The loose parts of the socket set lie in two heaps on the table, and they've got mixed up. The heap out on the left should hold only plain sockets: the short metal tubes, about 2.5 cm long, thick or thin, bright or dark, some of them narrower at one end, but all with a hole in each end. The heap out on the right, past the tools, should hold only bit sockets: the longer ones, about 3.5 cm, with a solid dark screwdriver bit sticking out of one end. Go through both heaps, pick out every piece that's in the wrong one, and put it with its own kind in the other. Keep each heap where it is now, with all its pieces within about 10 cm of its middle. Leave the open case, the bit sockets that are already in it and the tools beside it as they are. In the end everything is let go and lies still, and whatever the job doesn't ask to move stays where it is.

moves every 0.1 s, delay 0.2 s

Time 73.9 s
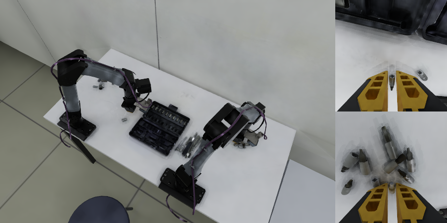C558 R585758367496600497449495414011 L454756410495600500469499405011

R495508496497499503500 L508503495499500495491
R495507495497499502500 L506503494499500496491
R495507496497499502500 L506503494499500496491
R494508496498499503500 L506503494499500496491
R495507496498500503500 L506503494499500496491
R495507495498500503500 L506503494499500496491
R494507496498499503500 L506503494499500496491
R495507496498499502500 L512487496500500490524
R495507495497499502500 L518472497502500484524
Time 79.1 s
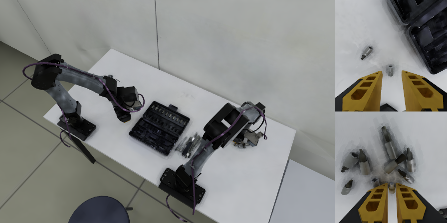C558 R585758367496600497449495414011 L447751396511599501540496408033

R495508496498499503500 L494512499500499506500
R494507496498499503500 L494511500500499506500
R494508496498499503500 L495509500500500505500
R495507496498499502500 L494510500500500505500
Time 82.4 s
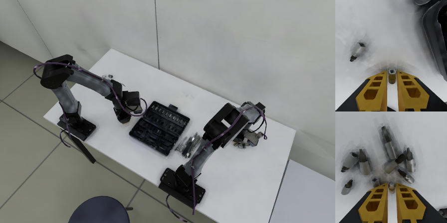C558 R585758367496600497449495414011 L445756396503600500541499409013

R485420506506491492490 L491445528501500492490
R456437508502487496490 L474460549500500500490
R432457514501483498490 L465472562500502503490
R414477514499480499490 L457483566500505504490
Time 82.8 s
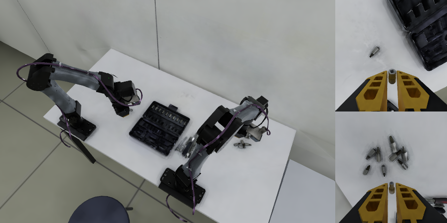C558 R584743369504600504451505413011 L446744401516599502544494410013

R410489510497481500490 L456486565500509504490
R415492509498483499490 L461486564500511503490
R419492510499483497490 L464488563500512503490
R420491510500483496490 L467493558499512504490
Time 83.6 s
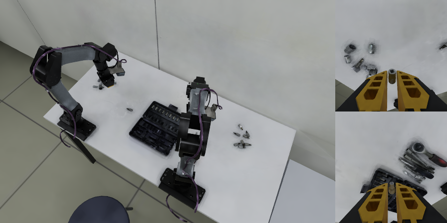C558 R528736382500600502499502400011 L421742443505600499548496413013

R425493515501481497490 L492528518504506503490
R424495518501481497490 L496527512505505502490
R424495518501481497490 L496526509504503502490
R423495518501481497490 L497520510505502501490
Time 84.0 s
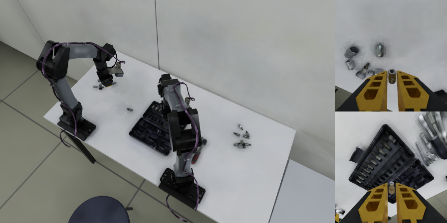C558 R500735386500600501524501403011 L417751448502600495544495410013

R424495516501481497490 L498515511505502500490
R425494515500481497490 L498508510505502500490
R427495514500481497490 L498503509504502500490
R433501512501482498490 L497501507503501501490
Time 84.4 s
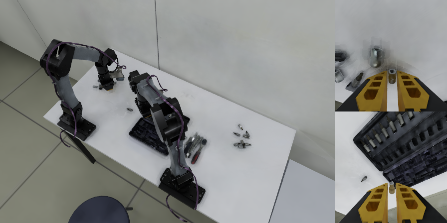C558 R471736392500600501546501411010 L417758448501600496543496410013

R440508508502482499490 L497501507503501501490
R460523503502482499490 L497501507503501501490
R476535502503482500490 L497501507503501501490
R489541503503483501490 L497501507503501501490
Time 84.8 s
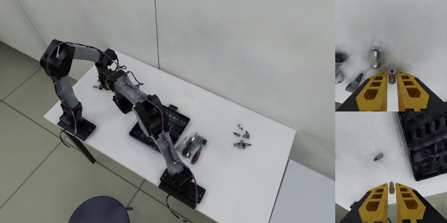C558 R447738397499600502561502421010 L417758448501600496542496410013

R491544507505483502490 L497501507503501501490
R491540510505487503490 L497501507503501501490
R490534512506491503490 L497501507503501501490
R490525512506494504490 L497501507503501501490
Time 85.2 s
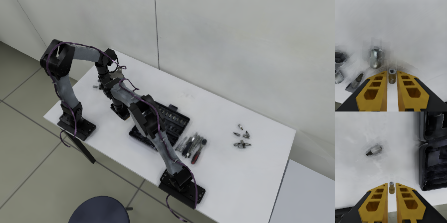C558 R445751395501600499572499431010 L417758448501600496542496410013

R491520511506496503490 L497501507503501501490
R493512510505497503490 L497501507503501501490
R494508508504497502490 L497501507503501501490
R495507507504497502490 L497501507503501501490
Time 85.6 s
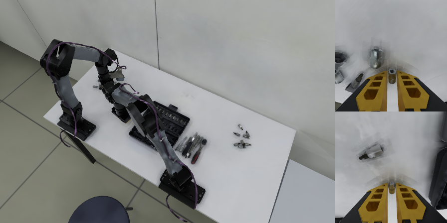C558 R445758396500600501574500433010 L417758448501600496542496410013

R495507507504497502490 L497501507503501501490
R495507507504497502490 L497501507503501501490
R495507507504497502490 L497501507503501501490
R495507506504497502490 L497501507503501501490
R495507506504498502490 L497501507503501501490
R494501508505498503521 L500486513509501498514
R493495509506498504521 L503471519515501495513
R492488510507498505517 L502451521518508494510
R494481507507498504500 L501434519518515495500
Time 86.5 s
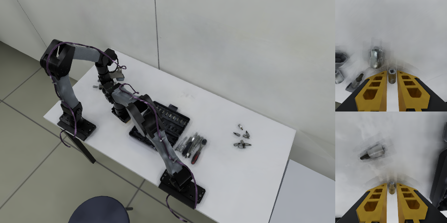C558 R443758397498600503575504434030 L417757449502600499542498409025

R493472508509497505500 L492444526513528500500
R492464509510498507500 L483458533508538505500
R493454510511488506500 L477483531504545509500
R493448510511478505500 L478501523501550511500
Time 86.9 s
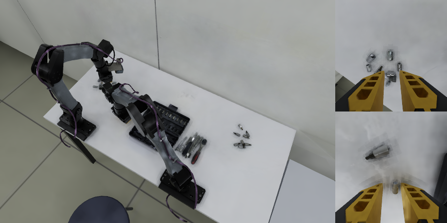C558 R443758397498600503575504434031 L419743456509599512528509405025

R497448513511466502500 L484514510500543510500
R500449515511458499500 L490516505501534507500
R505457518511449498500 L494512505503522504500
R511465521511444496500 L495514505503513503500
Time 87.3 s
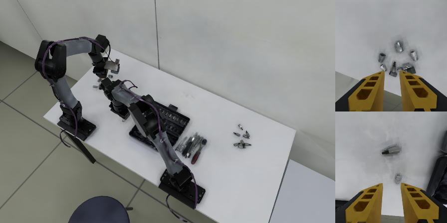C558 R442750399494600508586509450031 L414745462506599509488510401025

R516473523512440495500 L495509506503507502500
R515476525512437494500 L496504507503504502500
R512479523512434494500 L496499507503502501500
R509480523513433494500 L495499506503501501500
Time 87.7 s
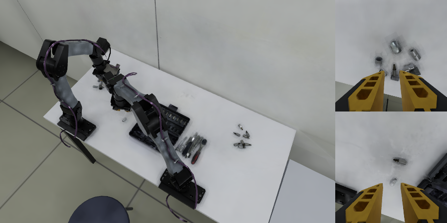C558 R445745404493599509600507498031 L413749461506599508475509404025

R508487521512434493500 L495499505
R507492519512436492500 L495499505
R503497516511441493500 L495498504
R500502513510445494500 L495498504
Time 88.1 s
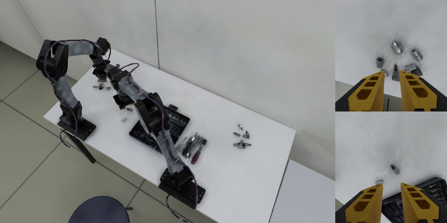C558 R449743408492599511583500555031 L414749462506599509474511404025

R499506511509455495500 L495498504
R499510510508464496500 L495498504
R499512511507476498500 L495498504
R497511512507485500500 L495498504
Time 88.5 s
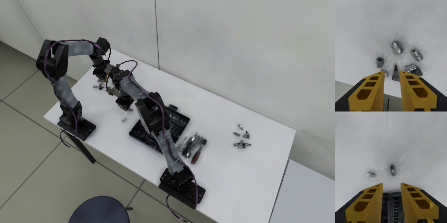C558 R451744409493599511547494588031 L414749462506599509474511404025

R497510513507492501500 L496498503
R497509513506495501500 L498499502
R497508513506497501500 L499499501
R497507513506497501500
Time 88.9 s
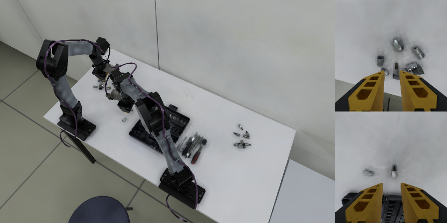C558 R451748408493599510534493594031 L412749462505599510473511404025

R497506512505498501500
R498505511505498501500
R498504511505498501500
R498502511505498501500
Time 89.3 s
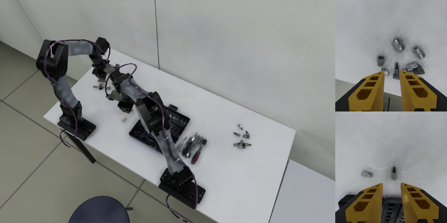C558 R451749409493599511533492594031 L412749463505599510473511404025

R498501511505498501500
R498502511505498501500 L500498501
R498502511505498501500
R498501511505498501500 L500498501
R498502511505498501500 L500498500
R498501511505499501500 L500498500
R498501511505499501500
R498502511505499501500 L500498501
R498502511505499501500 L500498501
R498502511505499501500 L500498501
R498501511505499501500 L501498501
R498501511505499501500 L501498500
R499502510505499501500 L501498500
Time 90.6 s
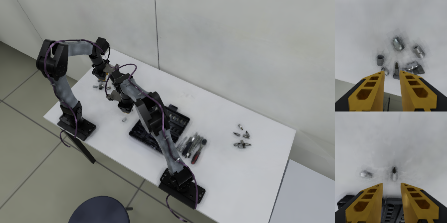C558 R450749409492599511533492594031 L412749463505599510473511404025

R499502509504499501500 L501498501
R500502508504499500500 L501498500
R500500508504499500500 L501498500
R500500508504499500500 L501498500
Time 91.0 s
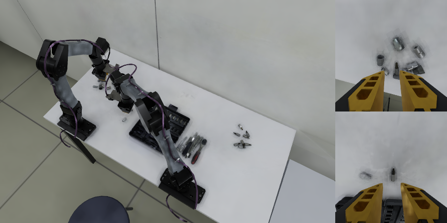C558 R450750409492599512533491594031 L412749463505599510473511404025

R499501508503499501500 L501498501
R499500507503499501500 L501498501
R499500507504498501500
R499500507504498501500 L501498500
R498501510504501501500 L501502501499500500500
R497501512504503502500 L500506502
R496502515504505503500 L500509501498500501500
R495502517505507503500 L500513499496500502500
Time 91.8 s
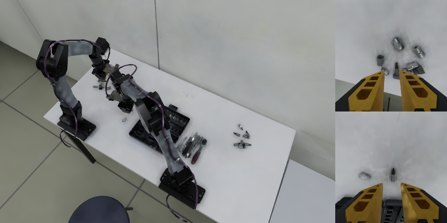C558 R451750409492599512532491594031 L412749463505599510473511404025

R495501516505508504500 L499516497495500502500
R494498516506508504500 L499517496494500502500
R494499514506506504500 L499516496494500502500
R496503512505504503500 L499516496494500502500
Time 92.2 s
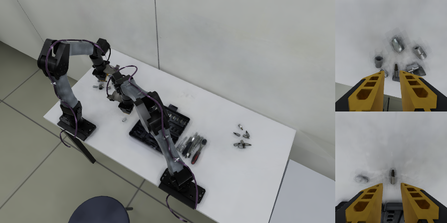C558 R451753410493599511537492593031 L412751462504600508473509404025

R497507510503503501500 L499516495494500502500
R499510507 L499515495494500502500
R500513506501502499500 L499515495494500502500
R500511506 L498516495494500502500
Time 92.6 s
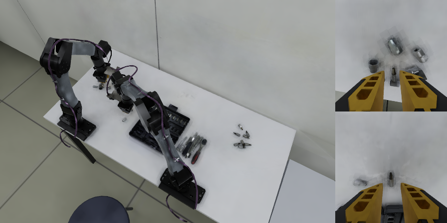C558 R450754411492599513540491591031 L411755461502600504473504404025

R500511506501502500500 L499512496495500502500
R500511506501502500500 L499509497497500501500
R500511506501501499500 L500506498
R500510506 L500506498
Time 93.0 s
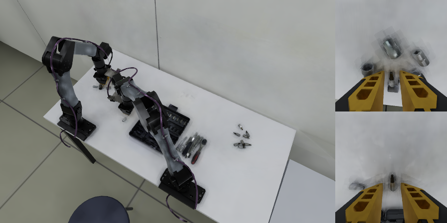C558 R450758410494599510540493591031 L411758460501600500473500404025

R500511506501501500500 L499506497
R501513505500501499500 L499506497497500501500
R501516505 L499506497497500501500
R501518504 L499506497497500501500
R501517504 L499506497497500501500
R501517504 L499506497497500501500
R501517504 L499506497497500501500
R501517504 L499505497
R501517504 L499505497
R501517504 L499505497
R501517504 L499505497
R501517504 L499505497
R501517504500501499477 L499505497497500501482
R501517504500501499477 L499505497497500501482
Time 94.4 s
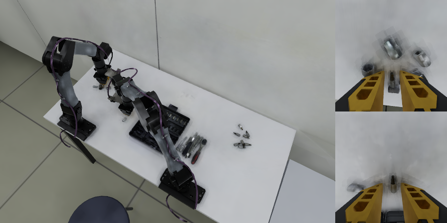C558 R450758410494599510540493591031 L411758461501600501473501404025

R502517504500501498488 L500505498498500501492
R502517505 L500505499
R502517505 L500505499
R502517505 L500505499
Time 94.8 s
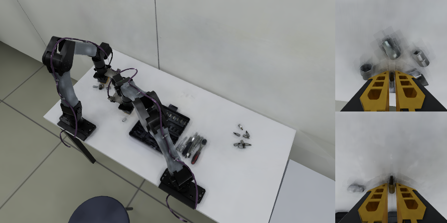C558 R450758410493599510540494591011 L411758460500600500473500404007

R502517504500501498505 L500505499498500500506
R502517504 L500505499
R503517504 L500504499
R502517504 L500504499
R502517504 L500504499
R502517504 L500504499
R502517504 L500504499
R502517504 L500504499
R501508506502501499490 L500505499498500501490
R500498508504501501490 L500504499
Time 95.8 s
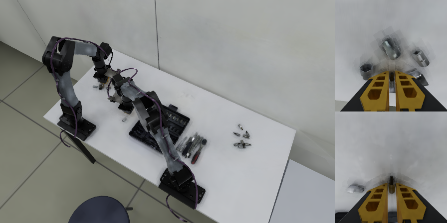C558 R450758410494599510540494591011 L411758460500600500473500404007

R497481511507501503490 L500504499
R495464514511501505490 L500504499
R501441512509504505490 L501495503502500499495
R506419509508507505490 L503486506505500498495
R531417501503510502490 L504469511511500496495
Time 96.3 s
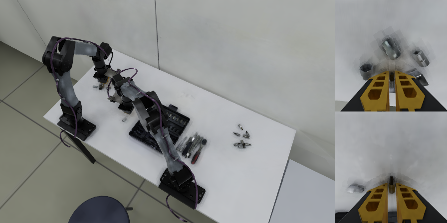C558 R450758410493599510540494591011 L411758460500600500473500404007

R556427489497512498490 L506452515516500494495
R578451475494514497490 L517441499514500495495
R587472467494515498490 L527440480508501497495
R587484461496514499490 L541458454
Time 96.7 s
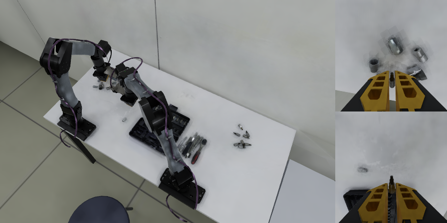C558 R459740412493599512549493587011 L412752462503600507473508404007

R580484467500514501490 L550473438497499500495
R574481475504513502490 L550484429495497501495
R572481481506513503490 L546491425494494502495
R572484482507513503490 L542494426494492503495
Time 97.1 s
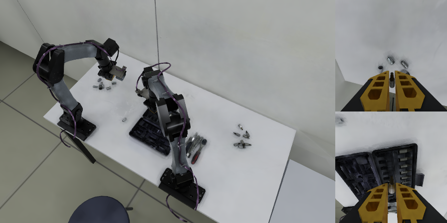C558 R490739398500600501565500576011 L427741451506599512466513407007

R573486481506513503490 L541494428495491503495
R572487480506512503490 L538495435495490503495
R571488480506512502490 L539495442496490502495
R571489478506511502490 L534506454496491502495
